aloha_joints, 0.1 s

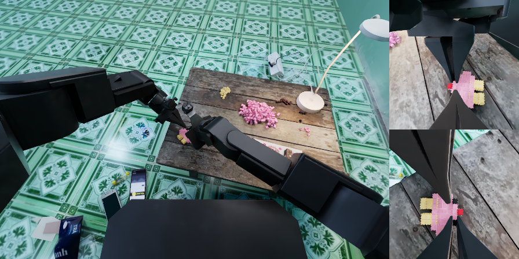R joints -23 13 58 -87 -27 -11 54, 514 33 25, 41 39 -83, 68 -73 -1, 5. L joints 57 -18 -90 45 -25 -52 65, 537 68 40, -43 -73 -53, -79 59 -16, 0. Torso joints 273. Base. Camera 217 24 570, 50 1 -87, 0 -100 0
[1.002, -0.310, -1.567, 0.786, -0.430, -0.906, 1.129, 0.00, -0.402, 0.231, 1.008, -1.516, -0.472, -0.195, 0.949, 0.05, 0.273, 0.000, 0.000, 0.000]

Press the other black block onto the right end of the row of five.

[0.998, -0.313, -1.570, 0.785, -0.432, -0.906, 1.129, 0.00, -0.398, 0.228, 1.010, -1.505, -0.469, -0.201, 0.949, 0.02, 0.273, 0.000, 0.000, 0.000]
